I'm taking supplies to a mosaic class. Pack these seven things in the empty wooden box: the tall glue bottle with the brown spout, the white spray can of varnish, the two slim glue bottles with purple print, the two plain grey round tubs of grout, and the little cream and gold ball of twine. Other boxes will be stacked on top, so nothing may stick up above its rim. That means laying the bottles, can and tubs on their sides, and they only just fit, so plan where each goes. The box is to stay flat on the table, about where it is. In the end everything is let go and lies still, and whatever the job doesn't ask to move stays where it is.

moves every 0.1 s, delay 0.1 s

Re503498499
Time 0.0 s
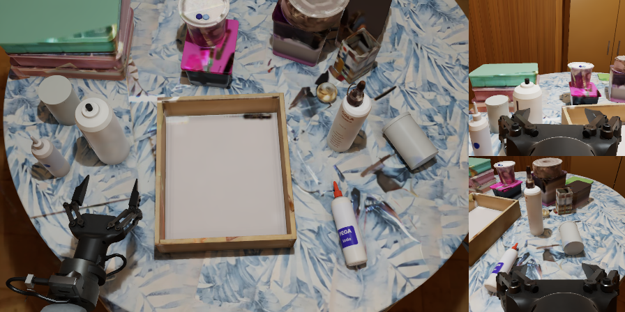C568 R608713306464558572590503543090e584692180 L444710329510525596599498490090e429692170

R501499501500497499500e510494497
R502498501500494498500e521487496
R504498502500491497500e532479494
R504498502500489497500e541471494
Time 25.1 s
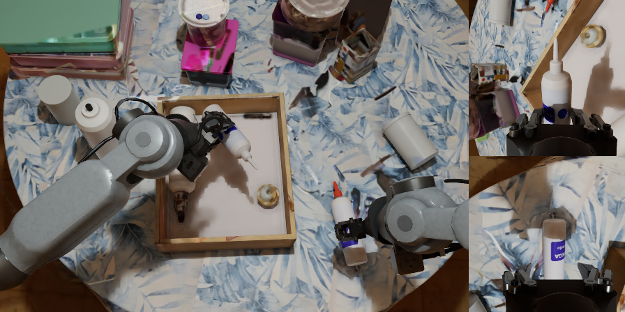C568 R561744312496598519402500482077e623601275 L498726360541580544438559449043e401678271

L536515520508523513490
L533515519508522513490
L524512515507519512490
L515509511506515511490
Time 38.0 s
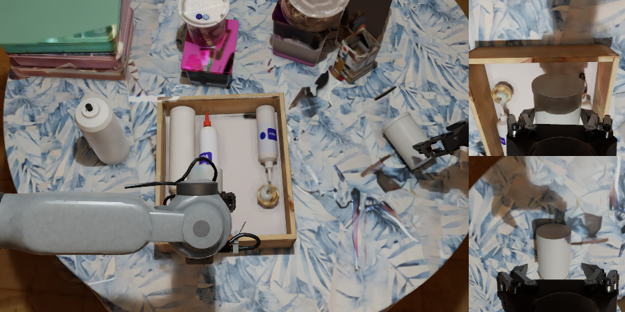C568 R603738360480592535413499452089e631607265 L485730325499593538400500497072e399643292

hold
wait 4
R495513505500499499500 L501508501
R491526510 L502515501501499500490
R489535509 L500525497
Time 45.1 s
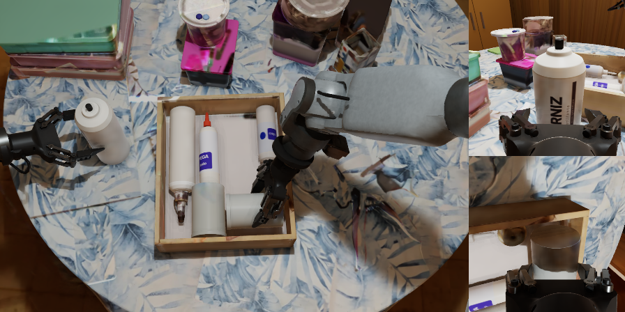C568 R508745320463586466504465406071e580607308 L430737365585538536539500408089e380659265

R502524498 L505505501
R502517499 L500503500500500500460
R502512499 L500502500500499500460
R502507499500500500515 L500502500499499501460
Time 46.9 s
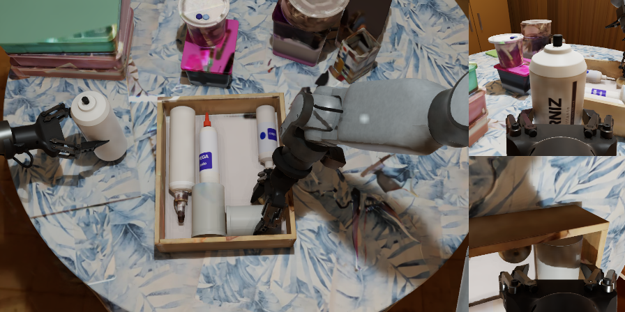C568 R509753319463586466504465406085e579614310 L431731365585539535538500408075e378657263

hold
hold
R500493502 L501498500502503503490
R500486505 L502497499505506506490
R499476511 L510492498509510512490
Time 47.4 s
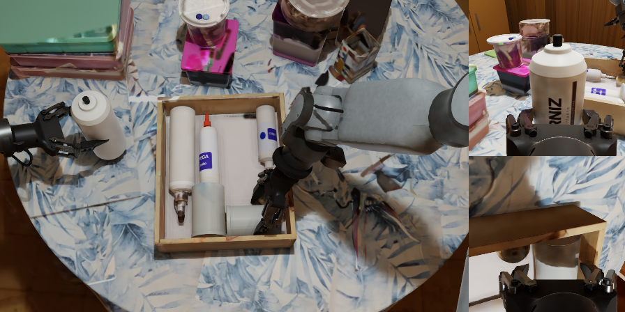C568 R509751319463586466504464407085e579612310 L431730366585541533535505406075e377655263

R499470514 L517489495511514517490
R509465512 L528479494512516518490
R519463508503501501500 L534477493513516518490
R539469500504503502500 L537478491513517518490
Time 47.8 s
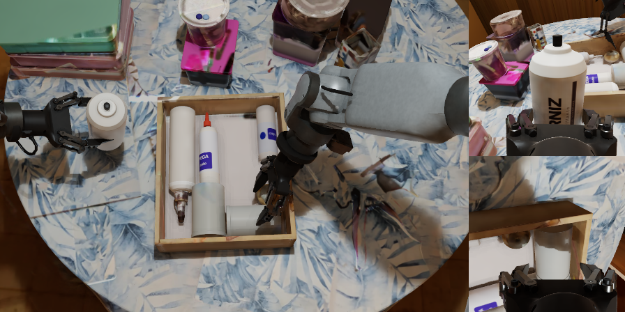C568 R512739322462586467504465406085e585604305 L439724365576559526511528404075e375647263

R551475492504503502500 L538480490513518519490
R558479489503504502500e544474466 L538482492514518518490
R556479489503504502500e542476463 L537484493514518517490e504494510
R558482490504505501500 L537490493513519518490e508497514
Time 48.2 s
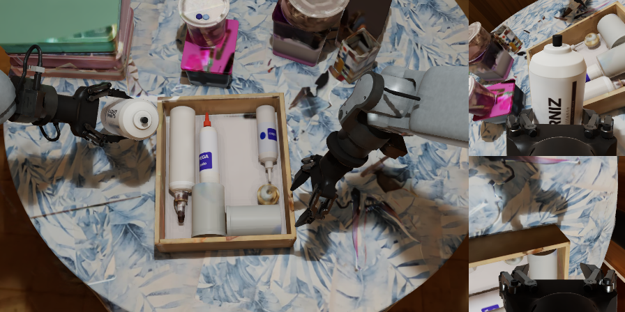C568 R534731318459587472501470405085e601594293 L452718362562575521477544413075e375641266

R556483489505505503500 L539491494513519517490
R556484489505505504500 L539494495513519517490
R556485490505505504500 L538500493512519518490
R547487492505505503500e531496454 L541505493512519518490
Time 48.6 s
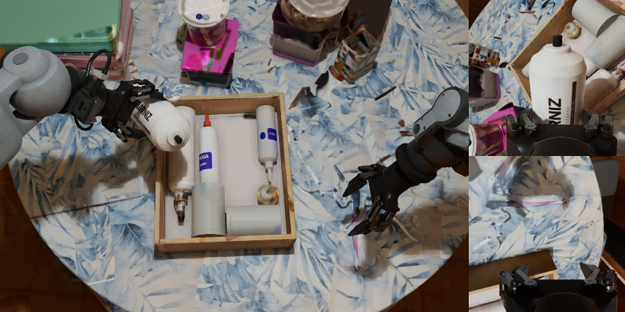C568 R557725312454586479498476403085e617590276 L466715361546586522443548433075e380639275

R539488494504505503500e525500459 L543507494512520518490
R529490496503503502500 L544513493511520518490
R522493499502503502500 L544517495512519518490e536507531
R511495501 L545522496511520518490e540510531
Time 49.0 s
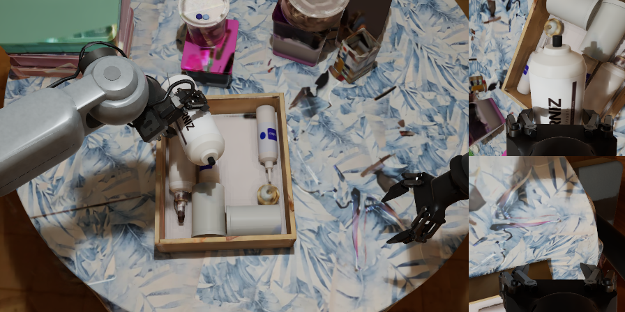C568 R569722310451586484494478403085e626590263 L482718361531591527419540458075e390638286

R505498503e512512486 L547527496510520517490
R501499502e512514487 L537525498509517514490
R497498504 L526522499507514512490
R499498504 L513515501506510510490
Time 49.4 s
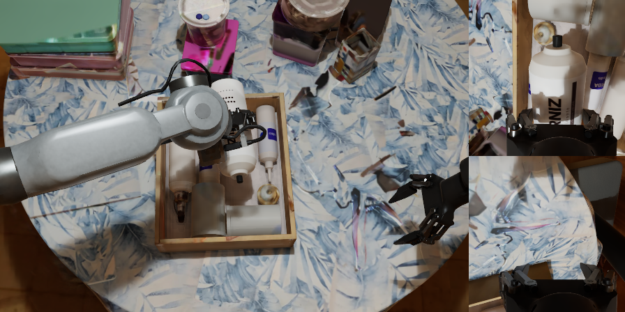C568 R571722309450585485493479403085e630594258 L501728360518592535403523490075e407641297

R500498503 L508510500505507508490
R501499502e506509492 L501505501503503505490
R501499502e506509492 L500502501
R498499502 L498501502
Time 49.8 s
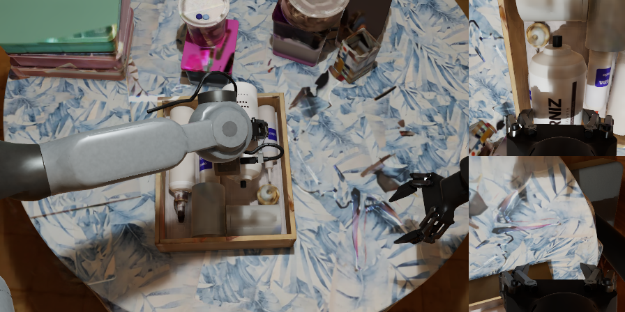C568 R571721310450585485493479402085e630595257 L503730360514592537401517496075e412641300

L498501501
L498501501
L499501501
hold
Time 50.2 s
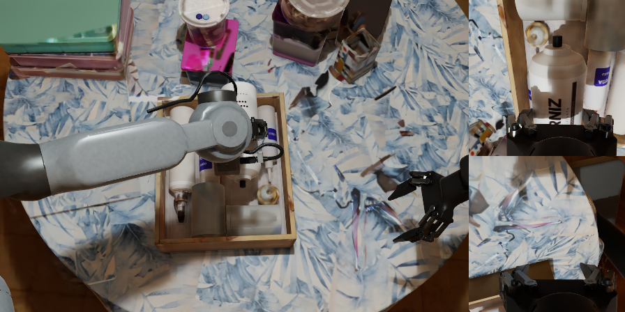C568 R571721310450585486493479402085e631595257 L503730360514592537401516496075e412641300

hold
hold
hold
L501507501501500499490
L502515502
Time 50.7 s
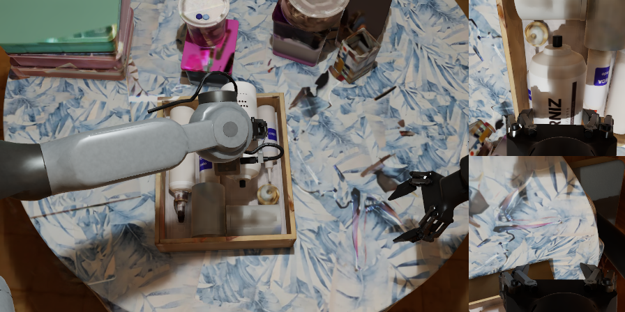C568 R571721310450585485493479402085e631596257 L503730361514591539401516497075e413642300

L501527500
L500532501
L499533502
L499533503
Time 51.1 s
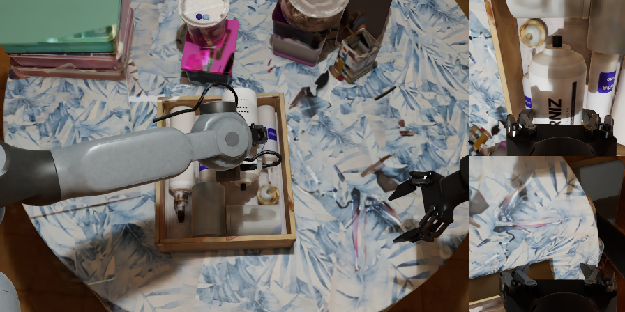C568 R571721310450585485493479402085e631596257 L503742362514591539401517497075e415646299

L499529501
L499525499e503517495
L500517499e502514496
L502511498
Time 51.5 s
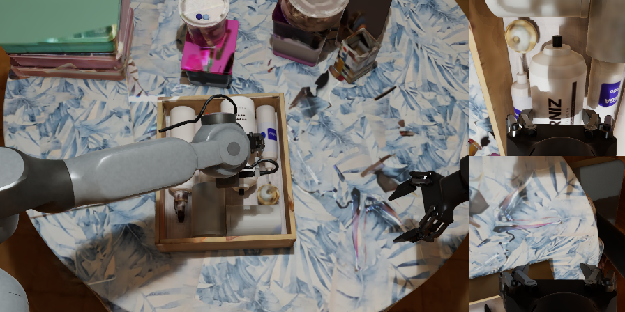C568 R571721310450585485493479402085e631596257 L502751362513591539401516497075e417651299

L503504500501500499515
L502502500501500499515
L502501498500500499513
L501502497
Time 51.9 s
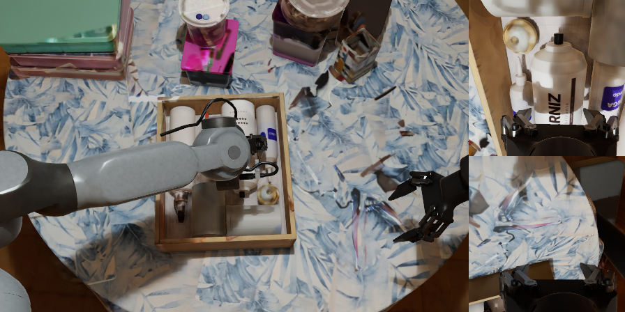C568 R571721310450585485493479402085e631596257 L503752363514591540402517496089e417653298

L500502497
L500502497
L500501498
hold
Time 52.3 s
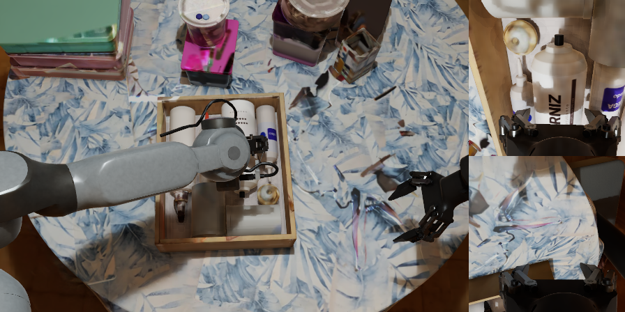C568 R571721310450585485493479402085e631596257 L503753362514591540402517496089e417653298

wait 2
L499493500
L497485500
L495473502
L495465502
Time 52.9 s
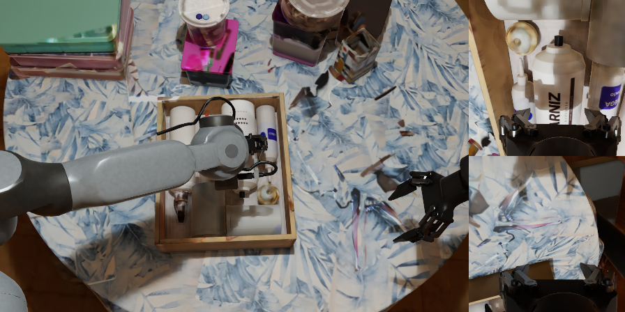C568 R571721310450585485493479402085e631596257 L502748361514591539402517496089e414650298

L494453499
L492444495
L493449488
L495459481e482489493
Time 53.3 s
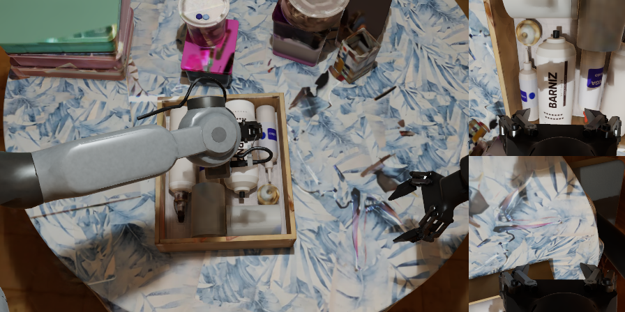C568 R571721310450585485493479402085e631596257 L498728359514591539402517496089e408643297

L496474480e486496493
L499481483
L499491490
L500495498
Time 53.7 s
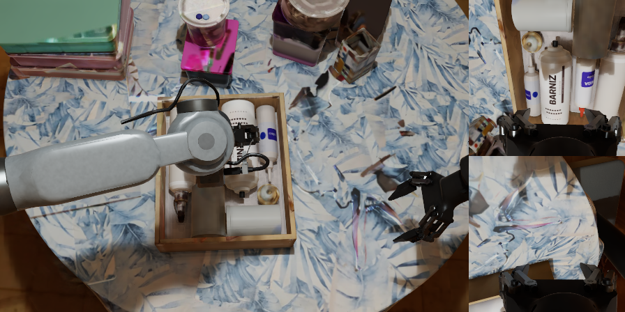C568 R571721310450585485493479402085e631596257 L497720352515591539402518497089e403640295

hold
hold
hold
hold
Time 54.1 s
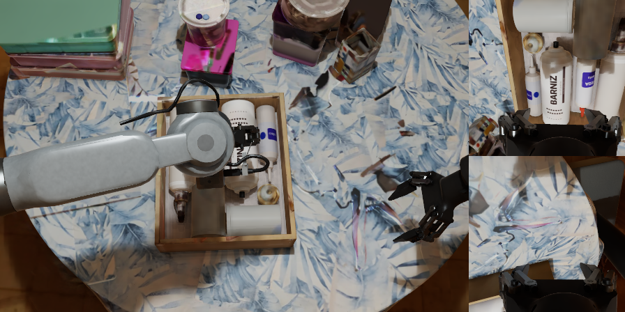C568 R571721310450585485493479402085e631596257 L497720352515591539402518497089e403640295

hold
hold
hold
hold
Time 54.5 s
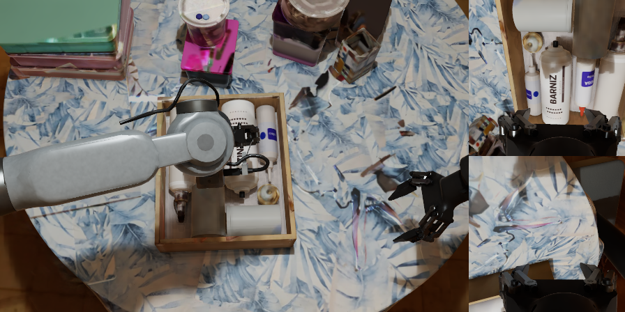C568 R571721310450585485493479402085e631596257 L497720353515591539402517497089e403640295

hold
hold
hold
hold
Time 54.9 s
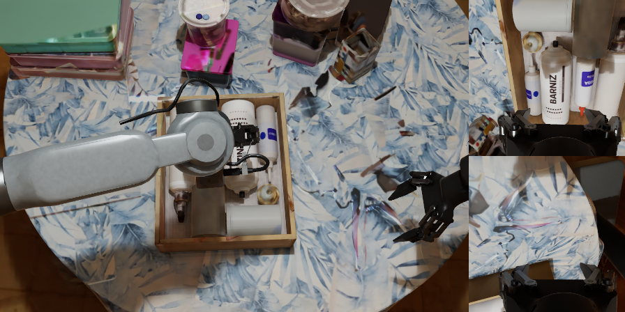C568 R571721310450585485493479402085e631596257 L497720353515591539402517496089e403640295

done
